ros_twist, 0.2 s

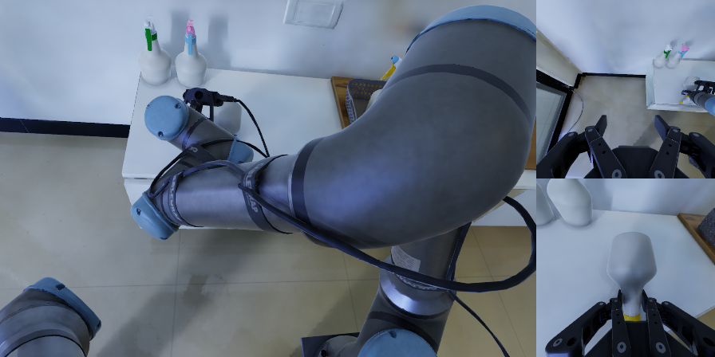R 557 -68 35, 48 -36 -80, -29 -93 24, 36. L 372 371 418, 48 2 -88, 3 -100 -1, 88. Camera 10 -20 734, 52 -20 -83, -10 -98 17

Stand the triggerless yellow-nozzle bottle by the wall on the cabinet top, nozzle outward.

right_twist: {linear: {x: -0.002, y: -0.002, z: 0.054}, angular: {x: 0.00, y: 0.00, z: 0.00}}
right_gripper: {position: 0.000}
left_twist: {linear: {x: 0.000, y: 0.000, z: 0.000}, angular: {x: 0.00, y: 0.00, z: 0.00}}
left_gripper: {position: 0.088}
